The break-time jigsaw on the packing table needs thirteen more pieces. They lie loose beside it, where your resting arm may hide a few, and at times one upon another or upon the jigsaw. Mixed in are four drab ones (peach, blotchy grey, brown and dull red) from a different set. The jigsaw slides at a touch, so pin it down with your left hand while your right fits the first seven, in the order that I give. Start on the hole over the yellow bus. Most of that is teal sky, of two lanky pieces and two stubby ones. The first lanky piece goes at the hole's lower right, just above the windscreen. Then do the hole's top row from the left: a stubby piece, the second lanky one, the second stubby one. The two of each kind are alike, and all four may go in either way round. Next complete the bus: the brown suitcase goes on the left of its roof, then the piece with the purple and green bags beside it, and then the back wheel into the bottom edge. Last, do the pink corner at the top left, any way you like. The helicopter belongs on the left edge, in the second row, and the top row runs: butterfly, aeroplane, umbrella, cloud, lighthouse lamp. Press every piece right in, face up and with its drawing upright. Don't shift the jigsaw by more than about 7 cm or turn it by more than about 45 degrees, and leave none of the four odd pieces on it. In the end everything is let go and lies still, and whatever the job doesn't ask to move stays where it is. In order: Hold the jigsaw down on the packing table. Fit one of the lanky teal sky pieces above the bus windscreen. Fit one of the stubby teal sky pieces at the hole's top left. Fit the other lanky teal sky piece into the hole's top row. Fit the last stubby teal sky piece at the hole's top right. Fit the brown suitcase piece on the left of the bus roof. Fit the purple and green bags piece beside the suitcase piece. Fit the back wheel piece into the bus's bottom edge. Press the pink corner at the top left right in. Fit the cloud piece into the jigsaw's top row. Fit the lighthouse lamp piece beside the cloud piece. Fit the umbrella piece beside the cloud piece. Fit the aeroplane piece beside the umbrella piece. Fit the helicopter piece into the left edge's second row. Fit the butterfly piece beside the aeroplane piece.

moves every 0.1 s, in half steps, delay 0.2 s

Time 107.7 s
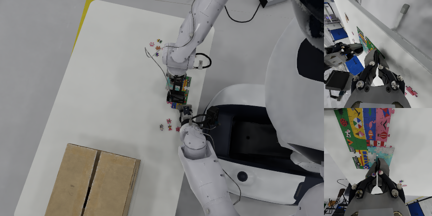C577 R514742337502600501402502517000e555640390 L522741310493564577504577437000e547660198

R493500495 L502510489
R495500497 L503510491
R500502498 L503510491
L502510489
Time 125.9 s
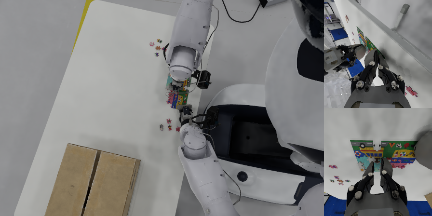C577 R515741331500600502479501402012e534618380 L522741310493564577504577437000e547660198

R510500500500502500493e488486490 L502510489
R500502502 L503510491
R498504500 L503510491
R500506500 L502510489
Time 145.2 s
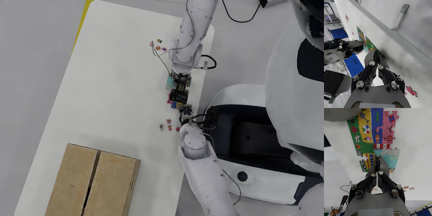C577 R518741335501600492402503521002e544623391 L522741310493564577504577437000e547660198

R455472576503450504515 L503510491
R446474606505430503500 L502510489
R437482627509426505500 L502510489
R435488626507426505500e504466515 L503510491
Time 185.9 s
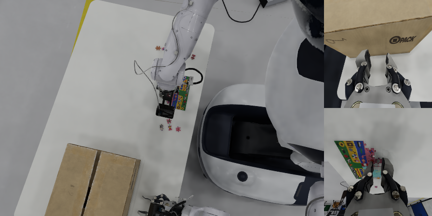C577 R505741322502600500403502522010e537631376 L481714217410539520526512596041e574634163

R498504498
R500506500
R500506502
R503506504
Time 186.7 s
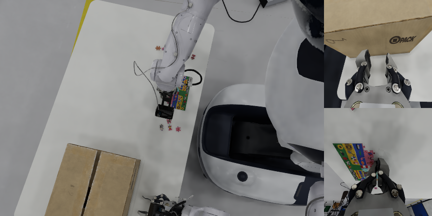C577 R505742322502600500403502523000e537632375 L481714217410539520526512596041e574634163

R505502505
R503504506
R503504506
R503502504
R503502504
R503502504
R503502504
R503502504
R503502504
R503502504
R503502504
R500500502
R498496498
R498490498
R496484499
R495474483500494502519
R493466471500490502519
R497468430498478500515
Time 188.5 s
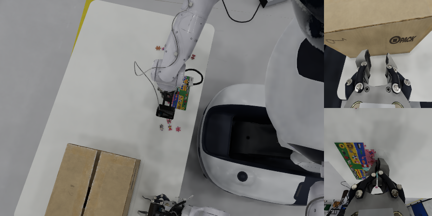C577 R506740321503600502402502520009e536631373 L481714217410539520526512596041e574634163

R500472399498470500500
R503482382498466502500
R502492386498466502500
R505502402498472502500e496522424
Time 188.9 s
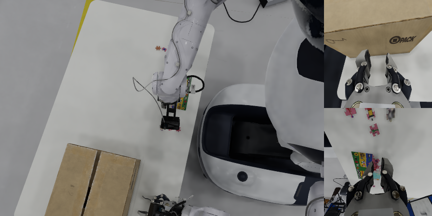C577 R507736305503600502400503503018e534632365 L481714217410539520526512596041e574634163

R505508418498478502500e503524433
R505508442498486498500
R502504459498492500500
R497500480
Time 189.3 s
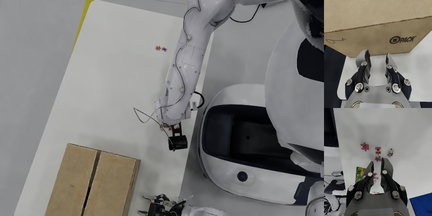C577 R508738290502600502401502485018e532634352 L481714217410539520526512596041e574634163

R500498488
R497496494
R499496494
R499496494
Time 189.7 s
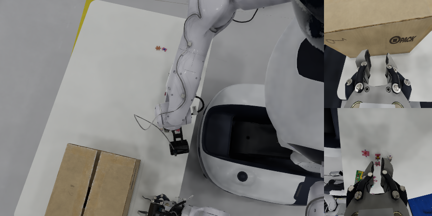C577 R508738288502600502401502484018e532635350 L481714217410539520526512596041e574634163

R497496494
R497496494
R497496496
R498498498
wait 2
R498510498
R498520498
R504522501
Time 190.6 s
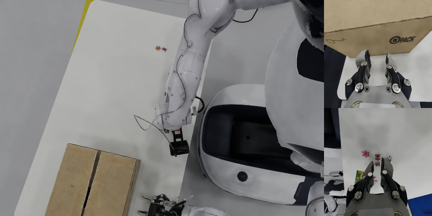C577 R507739287501600501401501484018e533635349 L481714217410539520526512596041e574634163

R506518501
R506514501
R506512501
R507508503500498498490
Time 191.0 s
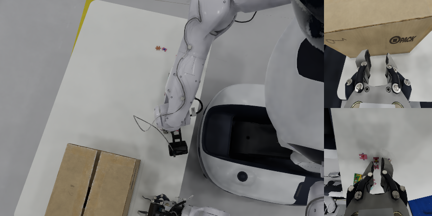C577 R507741287501600501401501485018e533636348 L481714217410539520526512596041e574634163

R504504501500498498490
R503504504502500500494
R503504504
R503504504
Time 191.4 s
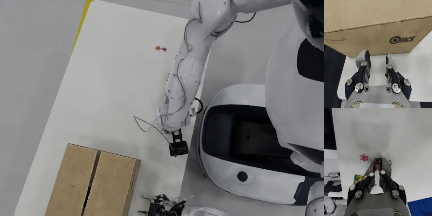C577 R507742287501600501401501484009e533637348 L481714217410539520526512596041e574634163

R503502504
R503502504
R502500502
R502498500
R502492500
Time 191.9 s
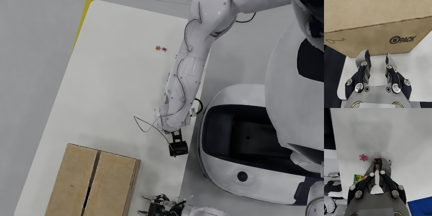C577 R507742287501600501401501484009e533637348 L481714217410539520526512596041e574634163

R500484500
R496476499
R492472499
R493482497
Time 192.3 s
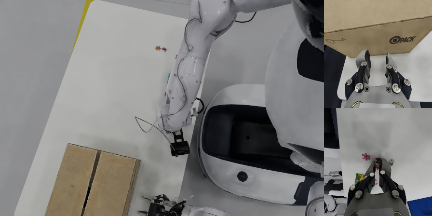C577 R509740288502600502401502484009e533636348 L481714217410539520526512596041e574634163

R493492497
R493494497
R494494499
R493494497
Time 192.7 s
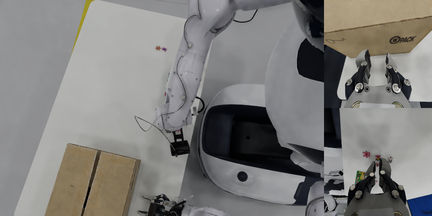C577 R508738288502600502401502484009e532635349 L481714217410539520526512596041e574634163

R496496499
hold
hold
hold
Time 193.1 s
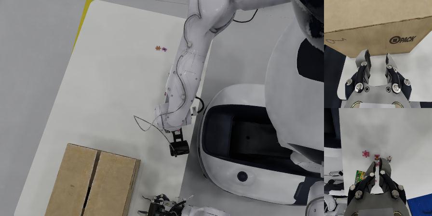C577 R508738287502600502401502484009e532635349 L481714217410539520526512596041e574634163

hold
R500500500500500500510
R500500500500500500510
R500500500500500500507
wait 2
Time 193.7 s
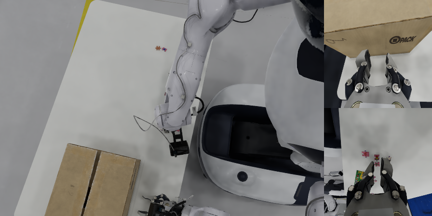C577 R508738287501600502401502484018e532635349 L481714217410539520526512596041e574634163

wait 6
R500508502
R502514502
R504518501
R508516499
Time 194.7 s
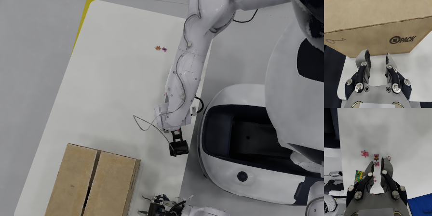C577 R507739288501600502401501484018e532635349 L481714217410539520526512596041e574634163

R506514497
R506514497
R506512499
R506510499
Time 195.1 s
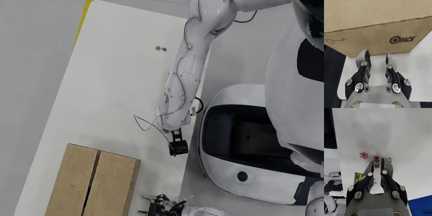C577 R507741288501600502401501485018e533636348 L481714217410539520526512596041e574634163

R506506497
R506504497
R504504497
R504504497
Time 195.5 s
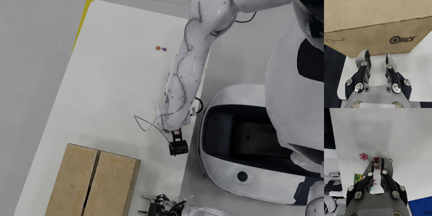C577 R508742288501600502401501484018e533637348 L481714217410539520526512596041e574634163

R506502497
R506502499
R504502499
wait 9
R502502500500500500491
R502502500500500500491
R504502499500500498493
hold
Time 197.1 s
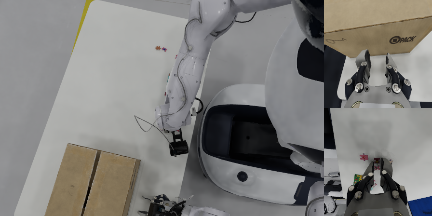C577 R508742288501600502401501484012e533637348 L481714217410539520526512596041e574634163

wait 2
R502500500500500500506
R502498500
R502490500
R500484500
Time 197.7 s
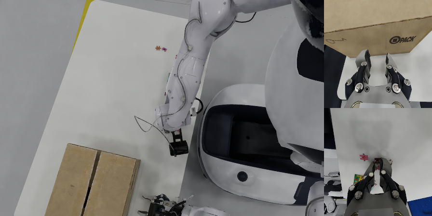C577 R508742288501600501401502484012e533637348 L481714217410539520526512596041e574634163

R492476503
R488472502
R488480502
R488490502
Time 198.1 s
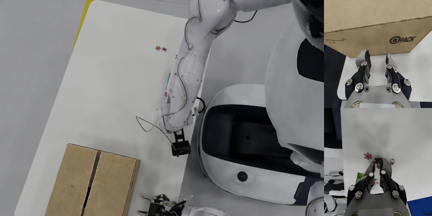C577 R510739288502600502401503483012e533636349 L481714217410539520526512596041e574634163

R490494502
R490494502
R490494502
R490494502
R492496501
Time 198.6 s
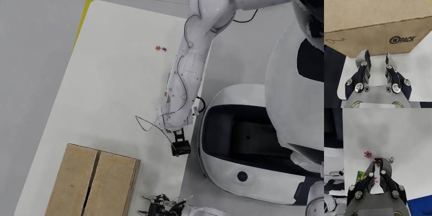C577 R509738288502600501401502483012e533635350 L481714217410539520526512596041e574634163

R496498501
hold
hold
hold
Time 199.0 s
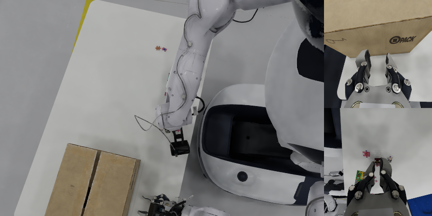C577 R508738288501600502401501486012e533635351 L481714217410539520526512596041e574634163

R499496508500514500500
R499494518500528500500
R500494540500558498500
R503496558498584498500
R503500570498592498500
R507502570500592498500
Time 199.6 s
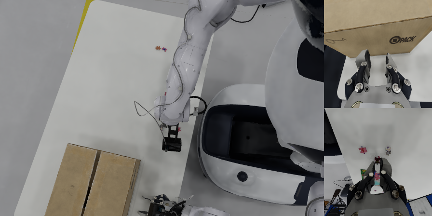C577 R507736297501600500406501534012e536637360 L481714217410539520526512596041e574634163

R507504568500592498500
R508506565498590498500e550532557
R506510566498590498500e557536552
R508514565497592496500
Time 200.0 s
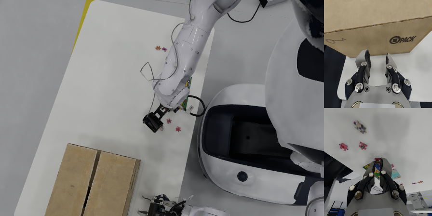C577 R506736311500600500450500587012e543642372 L481714217410539520526512596041e574634163

R507518560498588498500
R507520558498584498500
R510520537498558498500
R507518521500534498500
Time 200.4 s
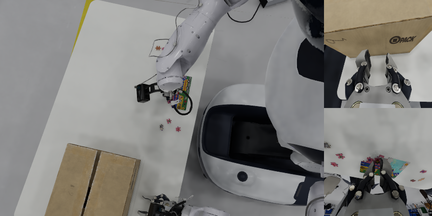C577 R506739323500600499510501599012e553647378 L481714217410539520526512596041e574634163

R507514505500516498500e525522492
R504512501e519518491
R509508491
R505504495
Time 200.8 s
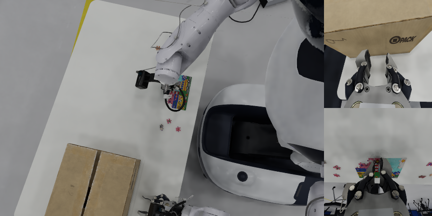C577 R506741326500600499521501598012e557651379 L481714217410539520526512596041e574634163

R503502495
R503502495
R503502495
hold
hold
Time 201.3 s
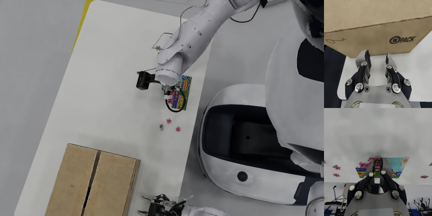C577 R507741325501600499521501598012e558651379 L481714217410539520526512596041e574634163

hold
hold
R502502500
R504502499
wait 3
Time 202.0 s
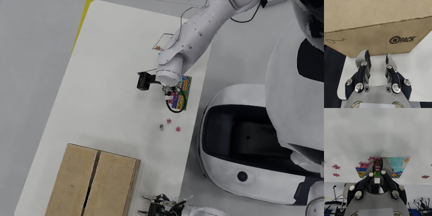C577 R507741325501600498521501598012e558652378 L481714217410539520526512596041e574634163

hold
R498500502
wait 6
R498500502
hold
hold
hold
hold
R498500500500500500514
hold
hold
R500498498498500500492
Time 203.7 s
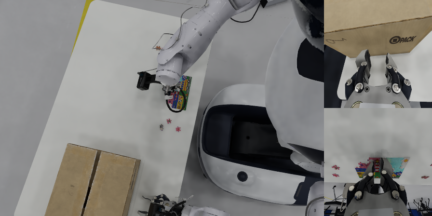C577 R507742326501600499521501598024e558652379 L481714217410539520526512596041e574634163

R500498498498500500490
R502500500500500500493
hold
hold
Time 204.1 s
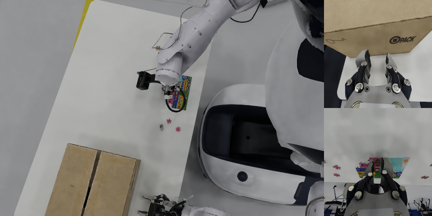C577 R507741325500600498521502598016e559652379 L481714217410539520526512596041e574634163

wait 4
R500498500
R500494500
R492494501500500500484
R486498500500500500484
R486498500500500500493
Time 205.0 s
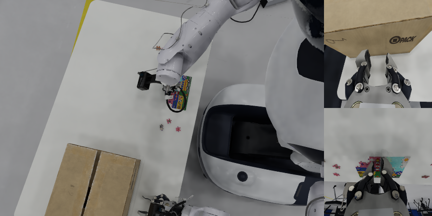C577 R507741326501600498521502598004e558651379 L481714217410539520526512596041e574634163

R493500497
R495504497e511512490
R497504496e512514488
R503506493
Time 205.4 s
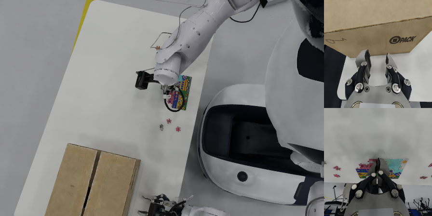C577 R505741326500600499520501598000e558652378 L481714217410539520526512596041e574634163

R506506497
R506506499
R506504499
R506504499
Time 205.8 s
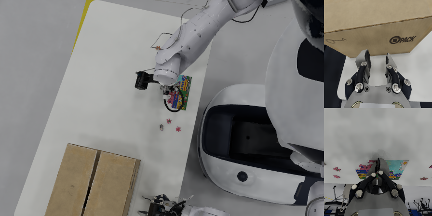C577 R505742326500600498521502598000e559653377 L481714217410539520526512596041e574634163

R506504499
R506504499
R506504499
R506504499
R506504499
R506504499
R506504499
R506504499
R506504499
R506504499
R506504499
R502502500
R500500500
R498500498
R497500496
R500500498
R504500499e513510494
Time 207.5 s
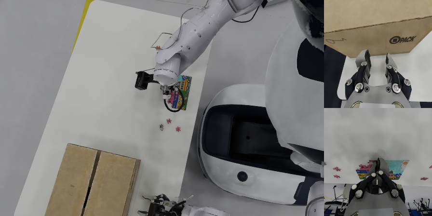C577 R505742326501600498521502598000e560654377 L481714217410539520526512596041e574634163

R504500501e515512496
R506502497
R502500498
hold
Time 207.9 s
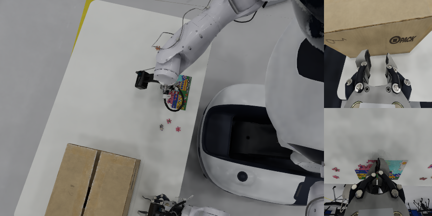C577 R505742326500600499521501598000e561654376 L481714217410539520526512596041e574634163

R498500498
R496500499
R495500497
R495500495e504508489
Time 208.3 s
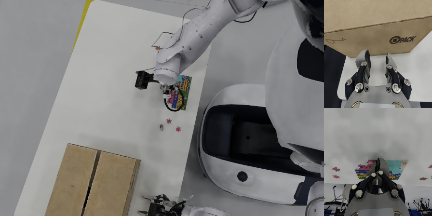C577 R505742326501600498521502598000e561655376 L481714217410539520526512596041e574634163

R499500496e509510491
R507502495
R510502496
R510504500
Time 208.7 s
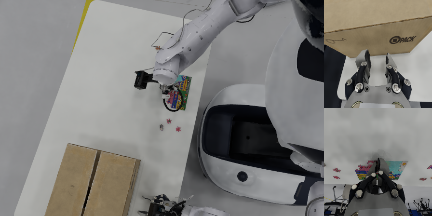C577 R505742326500600499521501598000e562656375 L481714217410539520526512596041e574634163

R507504503
R505504503
R505504503
R505504503
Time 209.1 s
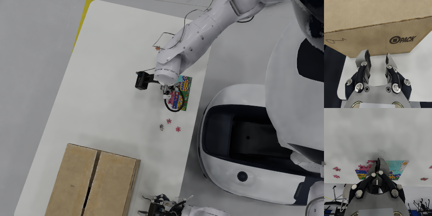C577 R505742326500600498521502598000e562656375 L481714217410539520526512596041e574634163

R505504503
R504504501
R504504501
R505504503
R505504503
R504504501
R504504501
R505504503
R505504503
R500500500
R496496501
R496494499
R496492499
R501488496500500500520
R505486493500500502520
R501492496500500502515
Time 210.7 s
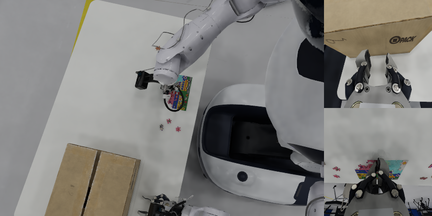C577 R506741326501600498521501598010e562655375 L481714217410539520526512596041e574634163

R500496498
hold
hold
hold
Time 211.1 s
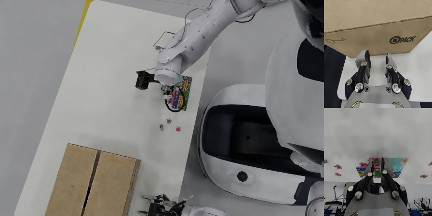C577 R506740325501600498521501598019e562655376 L481714217410539520526512596041e574634163

hold
R497502496500500500481
R495504495500500500481
R495506495500500500490
R495506495
R495504497
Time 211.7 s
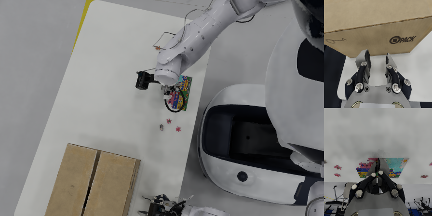C577 R506741325501600499522501598000e562656375 L481714217410539520526512596041e574634163

R497504496
R502504498
R506502497
R502500500
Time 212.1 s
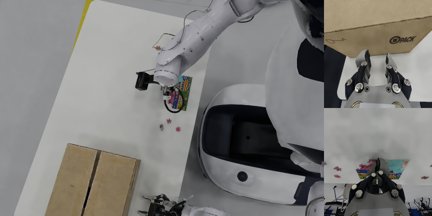C577 R506742325501600499521501598000e562656375 L481714217410539520526512596041e574634163

R496500503e509508494
R492500503e507508491
R495500495
R495500493
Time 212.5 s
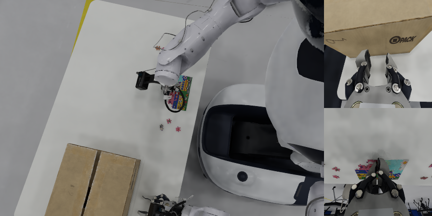C577 R506742326501600499521501598000e563657374 L481714217410539520526512596041e574634163

R495500493
R497500492
R499498494
R503498495
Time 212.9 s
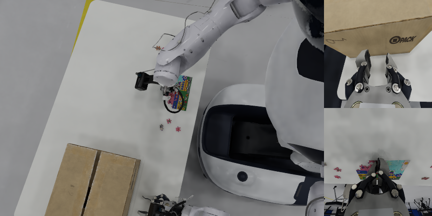C577 R505742325501600499521501598000e563657373 L481714217410539520526512596041e574634163

R506500497
R504502501
R499502504
R501502504
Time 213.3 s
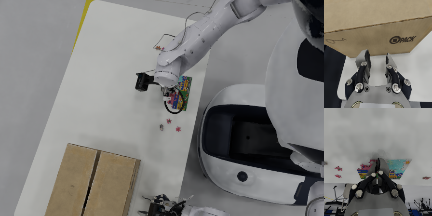C577 R506742325501600498521501598000e563657373 L481714217410539520526512596041e574634163

R503504504
R503504504
R502502502e509506494
R502502502e507506495
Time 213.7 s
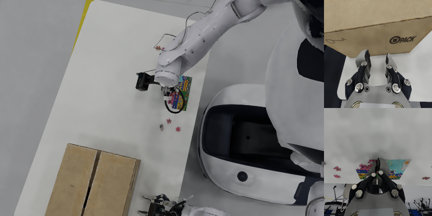C577 R506742325500600498521501598000e564657373 L481714217410539520526512596041e574634163

R504504497
R504502497
R502502500
hold
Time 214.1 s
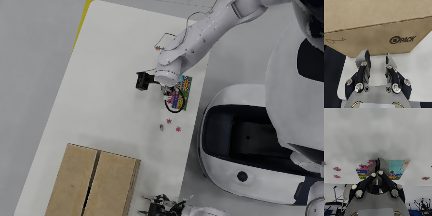C577 R506742325500600498522501598000e564658373 L481714217410539520526512596041e574634163

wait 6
R500500500
R498496498
R496490499
R496484499
R497476509500484502519
R500474522500470502519
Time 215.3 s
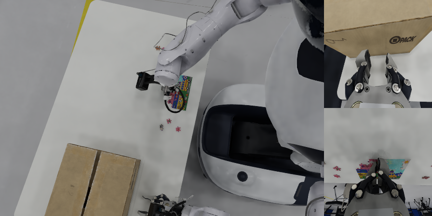C577 R506741325501600498522501598000e564657375 L481714217410539520526512596041e574634163

R504476552500446502515
R509476571500426502500
R514482587504422501500
R514486587504422501500
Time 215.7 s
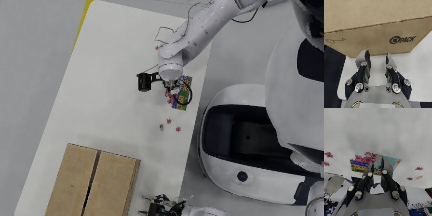C577 R509737332502600497482503598018e564652383 L481714217410539520526512596041e574634163

R514492587502422502500
R512496589503422504500
R514500589503422504500e513448555
R514502587505422503500e513450546
